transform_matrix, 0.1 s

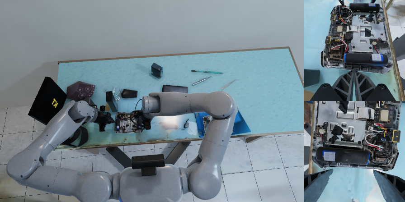R 333 12 67, -2 20 -98, 100 4 -1, 65. L 342 188 75, 0 -53 -85, -100 0 0, 0. Camera -14 -10 1219, 38 -3 -93, -8 -100 -1
right matrix: -0.039 0.999 -0.018 0.333 0.978 0.042 0.203 0.012 0.204 -0.010 -0.979 0.067; gripper: 0.065
left matrix: 0.002 -1.000 0.003 0.342 -0.848 -0.003 -0.529 0.188 0.529 -0.001 -0.848 0.075; gripper: 0.000

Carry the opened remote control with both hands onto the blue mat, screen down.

right matrix: -0.058 0.998 -0.013 0.332 0.970 0.060 0.236 0.025 0.237 0.001 -0.972 0.075; gripper: 0.066
left matrix: -0.018 -1.000 -0.011 0.337 -0.834 0.021 -0.551 0.175 0.551 -0.001 -0.834 0.081
